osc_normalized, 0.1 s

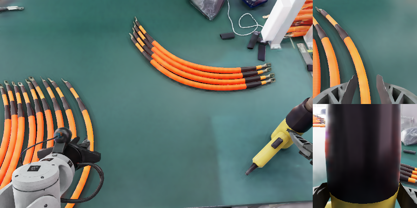R 418 -380 121, 78 61 -16, 62 -79 0, 65. L 405 219 115, 70 -8 -71, -11 -99 0, 26. Camera 106 30 804, 50 -3 -86, -6 -100 0

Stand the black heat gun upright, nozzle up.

[0.003, 0.001, -0.008, 0.000, 0.000, 0.000, 0.41, 0.000, 0.000, 0.000, 0.000, 0.000, 0.000, 0.35]
